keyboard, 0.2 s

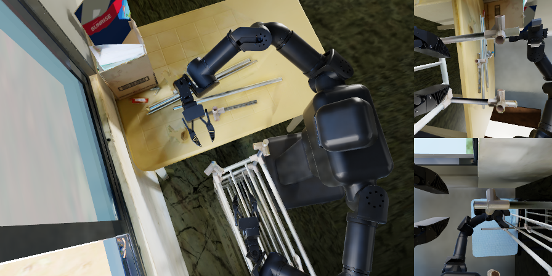R -8 1089 270, 39 17 -91, 92 -2 39, 43. L 148 1285 82, -13 19 97, 99 0 13, 50. Camera 1382, 0 97 25, 100 0 0

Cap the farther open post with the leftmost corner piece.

L> x1
